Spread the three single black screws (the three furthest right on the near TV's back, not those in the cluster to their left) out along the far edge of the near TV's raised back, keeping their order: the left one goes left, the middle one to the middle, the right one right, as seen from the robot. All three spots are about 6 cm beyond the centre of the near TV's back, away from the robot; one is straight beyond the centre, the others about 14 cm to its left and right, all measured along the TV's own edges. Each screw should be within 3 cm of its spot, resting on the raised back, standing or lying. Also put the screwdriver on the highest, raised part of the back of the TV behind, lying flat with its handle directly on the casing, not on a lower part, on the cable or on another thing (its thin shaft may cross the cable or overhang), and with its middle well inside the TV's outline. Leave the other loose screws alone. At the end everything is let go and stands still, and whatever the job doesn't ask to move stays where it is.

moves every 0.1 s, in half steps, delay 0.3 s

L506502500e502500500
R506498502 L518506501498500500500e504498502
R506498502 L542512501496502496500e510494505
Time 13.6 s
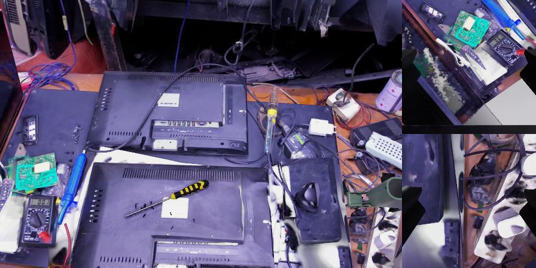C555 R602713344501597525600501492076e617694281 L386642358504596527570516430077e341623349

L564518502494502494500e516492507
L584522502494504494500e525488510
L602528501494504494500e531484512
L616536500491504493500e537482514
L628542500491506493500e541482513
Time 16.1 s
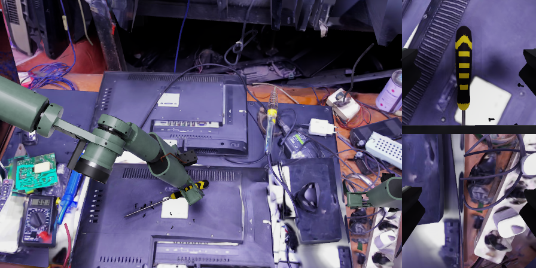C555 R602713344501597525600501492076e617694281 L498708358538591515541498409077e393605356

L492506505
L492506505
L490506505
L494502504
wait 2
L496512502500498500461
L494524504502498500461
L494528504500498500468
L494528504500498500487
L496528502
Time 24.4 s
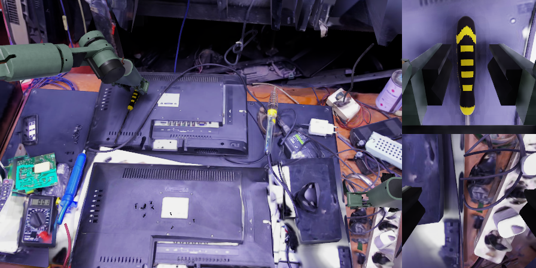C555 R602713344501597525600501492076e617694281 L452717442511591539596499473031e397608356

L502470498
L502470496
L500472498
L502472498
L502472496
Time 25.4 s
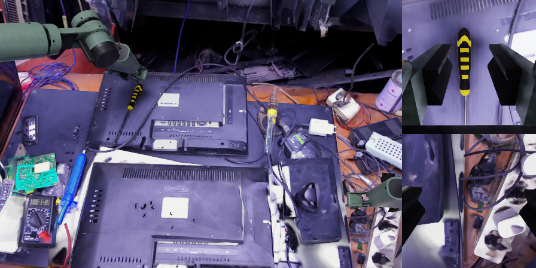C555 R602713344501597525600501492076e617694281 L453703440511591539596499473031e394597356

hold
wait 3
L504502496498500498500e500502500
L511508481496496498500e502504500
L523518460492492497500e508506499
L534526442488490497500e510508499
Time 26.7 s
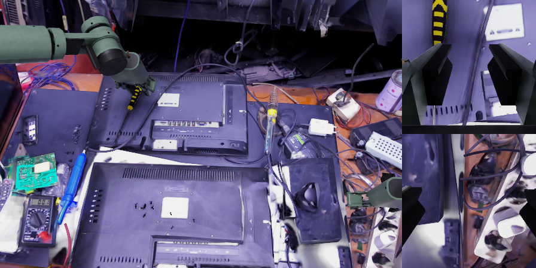C555 R602713344501597525600501492076e617694281 L462707423512595530599492486031e396597355

L548528371480480501500e524518496
L544522369482480501500e522518497
L540516371484478501500e520518497
L534512374486480503500e522518497
L528508378486480503500e522520495
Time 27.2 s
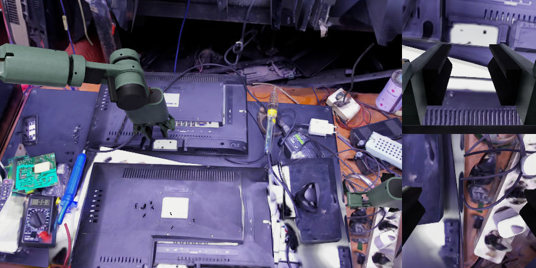C555 R602713344501597525600501492076e617694281 L474715390508599514599491509031e401601354

L523502386488480503500e520520495
L519498397490482505500e520518495
L516494407492484505500e520516495
L511494419494486502500e516514495
L508494433496488502500e512512497
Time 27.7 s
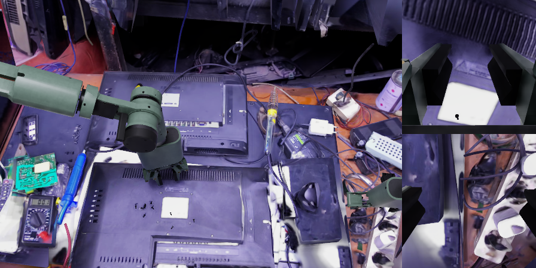C555 R602713344501597525600501492076e617694281 L481716359504600503595496530031e406606354

L507494449498490502500e512512497
L504494464498494502500e508508497
L503496478e504504498
L501498492e502502500
hold
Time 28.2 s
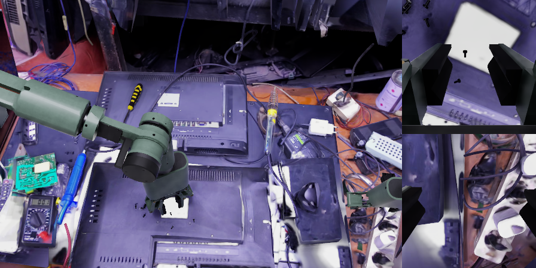C555 R602713344501597525600501492076e617694281 L483714343501600500591499541031e409609353

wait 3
L500510498500498500495
L500520496500498500495
L500522496500500500495
L500520498500500500494
L500512500500500500494
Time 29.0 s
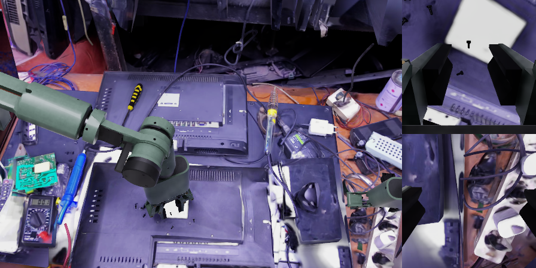C555 R602713344501597525600501492076e617694281 L483716342501600500591499541028e410610352

L500510500500500500495
L502512500
L500510500
L500506500
L500506500
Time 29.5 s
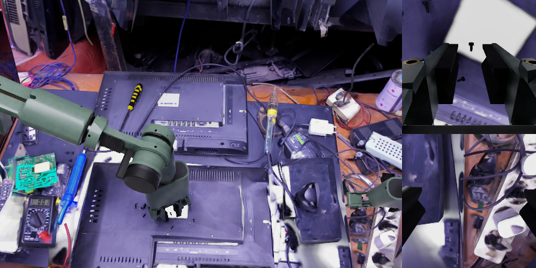C555 R602713344501597525600501492076e617694281 L483720341501600500591499541020e410613352

L500504500500500500495
L500502500500500500495
L502500500500500500495
L502500500500500500494
L502500500500500498494
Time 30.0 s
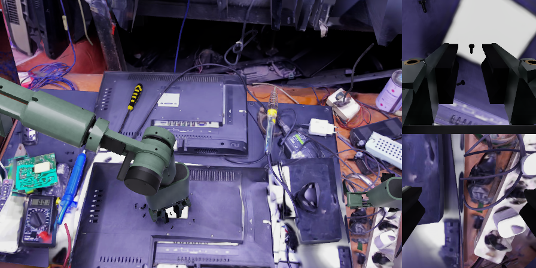C555 R602713344501597525600501492076e617694281 L483721341501600500591500541017e410614352

L502500500500500498494
L500500500500500500495
L500500500500500500495
L502502502500500500495
L502502502500500500495
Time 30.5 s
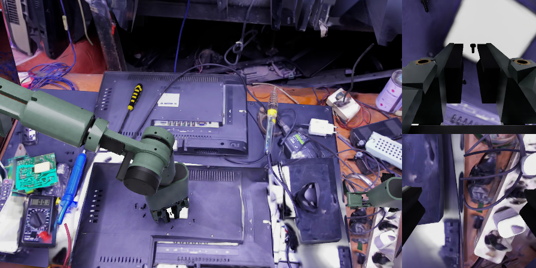C555 R602713344501597525600501492076e617694281 L483721341501600499591500541010e410614352

hold
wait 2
L502490500500500498507
L502482500
L500476502
L500472502
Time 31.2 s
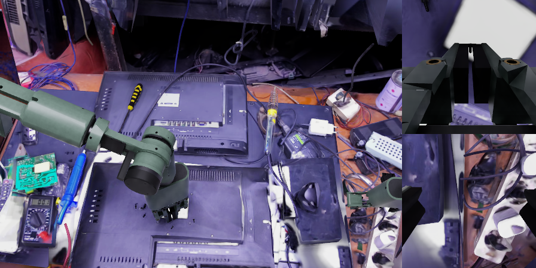C555 R602713344501597525600501492076e617694281 L483721341501600499591500541003e410613352

L500474500
L500486500
hold
hold
hold
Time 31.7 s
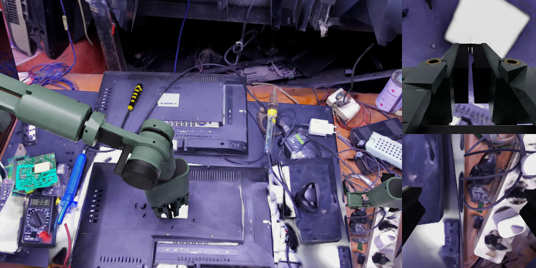C555 R602713344501597525600501492076e617694281 L484715341502600499591499541003e410610352

L494500504500504502500e498496500
L475500520502514502500e480490505
L452502535502524500500e455484513
L433504548502532500500e435478516
L419504551500536500500e427474515
L411504550500538500500e421472513
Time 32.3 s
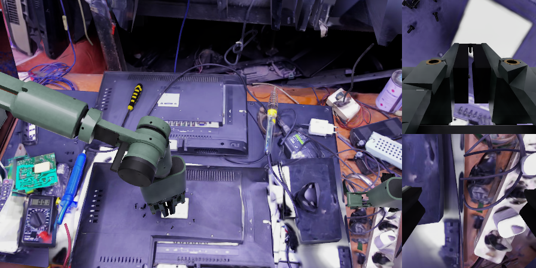C555 R602713344501597525600501492076e617694281 L478715345501600500595499531003e405608354

L413502544500536500500e420474509
L422502535500532500500e430478505
L439502524498524500500e444484502
L463500512498514500500e466490500
L486500505e486496499
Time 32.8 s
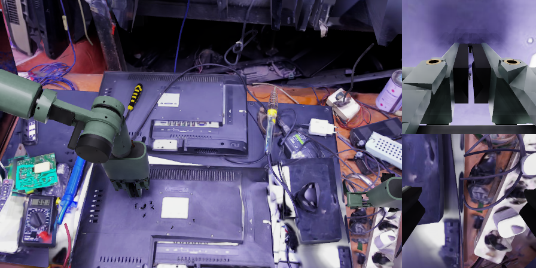C555 R602713344501597525600501492076e617694281 L457716357501600500600499496003e388602357

hold
hold
hold
hold
L500510500
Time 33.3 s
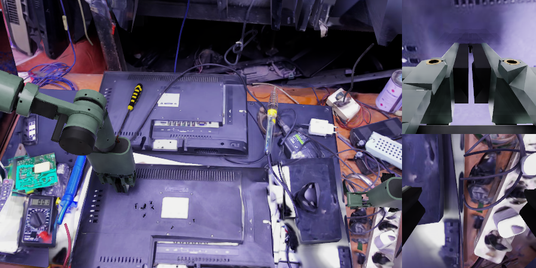C555 R602713344501597525600501492076e617694281 L452716358500600499600500490003e382601357

L500516500
L500514500
L500512500
L500514500
L500512500
L500508500
L500504500500500500517
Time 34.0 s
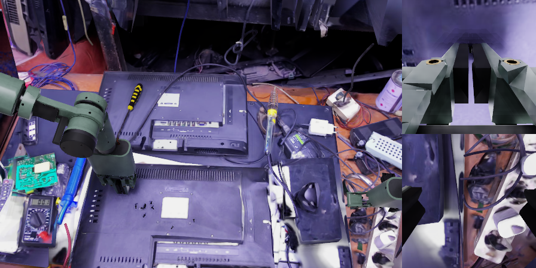C555 R602713344501597525600501492076e617694281 L452719359501600499599499490003e382602357

L500502500500500500517
L500500500500500500514
hold
hold
hold
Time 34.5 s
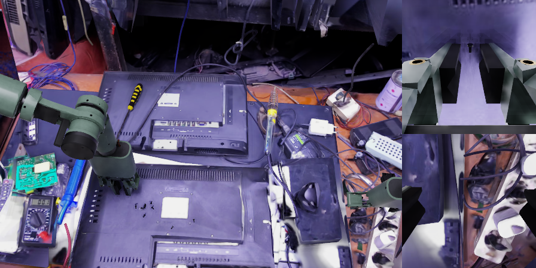C555 R602713344501597525600501492076e617694281 L452720359501600499599499490019e382603357

hold
L500490500
L500482500
L500476500
L500472500
L500474500
L500486500
L500496500
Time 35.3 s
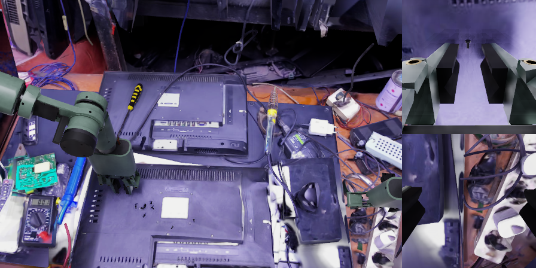C555 R602713344501597525600501492076e617694281 L452716358501600499600499490019e382601357

hold
hold
L519502489500510500500e516506501
L567504460502532500500e562520498
L615510418502554500500e612534491
L637512387500564500500e635544481
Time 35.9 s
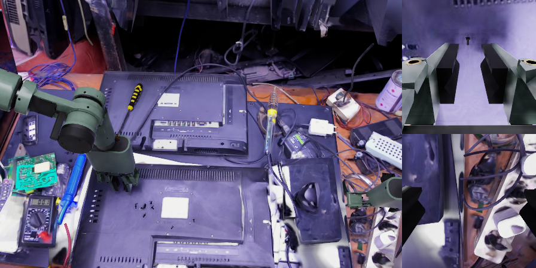C555 R602713344501597525600501492076e617694281 L453714358500600499599500488019e387601356

L625508384498560500500e625544474
L581506417498540500500e583532477
L532504464500516500500e533514490
L506500494
hold
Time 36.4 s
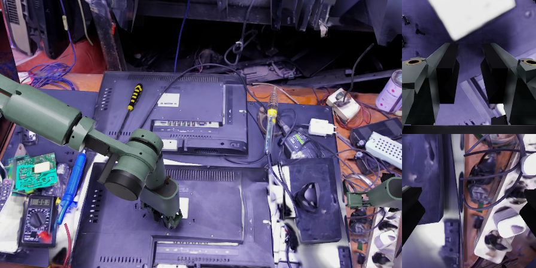C555 R602713344501597525600501492076e617694281 L483716333501600499582499442019e408608353

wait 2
L500510500
L500518500
L500514500
L500510500
L500512500
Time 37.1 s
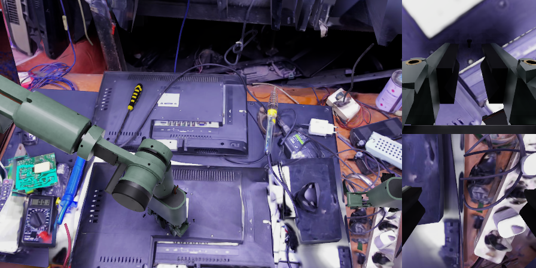C555 R602713344501597525600501492076e617694281 L483718333500600500581499441019e412610352

L500508500
L500506500
L500506500
L500504500500500500495
L500502500500500500495
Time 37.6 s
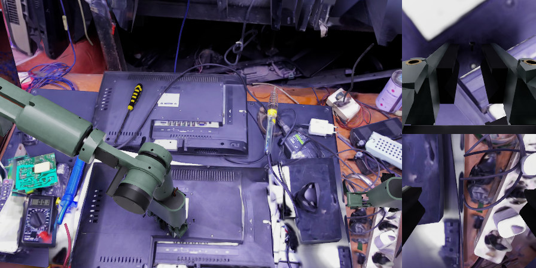C555 R602713344501597525600501492076e617694281 L483720333500600500581499441019e412612352

L502500500500498500495
L500500500500498500494
L500500500500500500495
L502500500500500500495
L502500500500500500495
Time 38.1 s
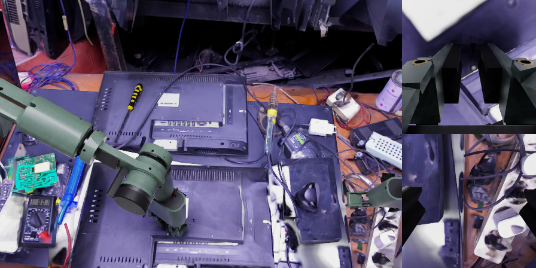C555 R602713344501597525600501492076e617694281 L483721333500600500581500441013e412612352

L500500500500500500495
L500500500500500500495
hold
hold
hold
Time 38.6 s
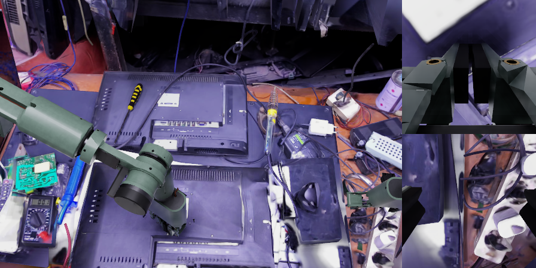C555 R602713344501597525600501492076e617694281 L483721333500600500581500441003e412612352

L500492500500500500507
L500482500
L498476500
L500472500
L500474500
L500486500
L500496502
hold
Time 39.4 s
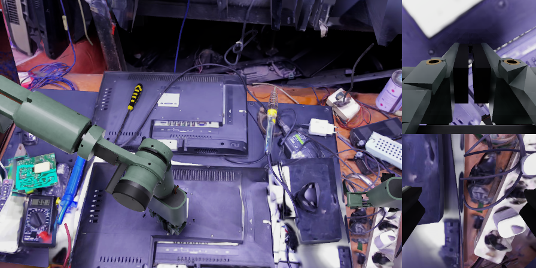C555 R602713344501597525600501492076e617694281 L483715333501600499581499441003e412610352

hold
L503500514500494500500e498500500
L509504548498478500500e500502500
L514508585500462500500e502502500
L513508603500454500500e506502498
L508506596500458500500e506502498
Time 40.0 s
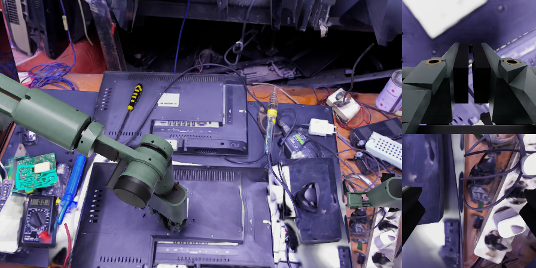C555 R602713344501597525600501492076e617694281 L484715337501600499585499447003e412609352

L504502564500472500500e504502498
L502500526500488500500e502500500
hold
hold
hold
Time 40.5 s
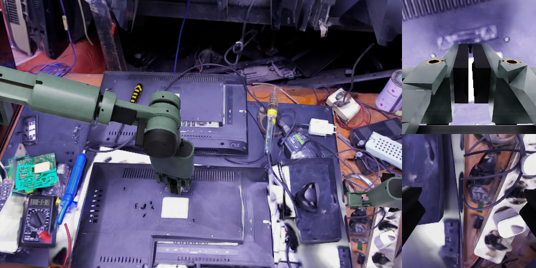C555 R602713344501597525600501492076e617694281 L486716357501600500597499475003e412609352

hold
L500508500
L500518500
L500516500
L500512500
L500514500
L500512500
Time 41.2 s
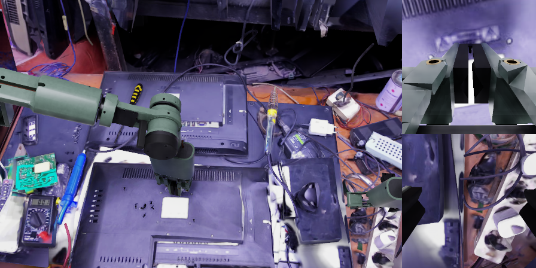C555 R602713344501597525600501492076e617694281 L486718357501600499597499475003e413610351

L500506500
L502502500500500500517
L500502500500500500517
L500500500500500500514
hold
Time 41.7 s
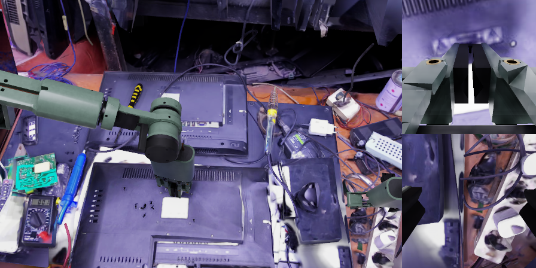C555 R602713344501597525600501492076e617694281 L486720357501600499597499475006e413612351

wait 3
L500492500
L500482500
L500476500
L500472500
L500474500
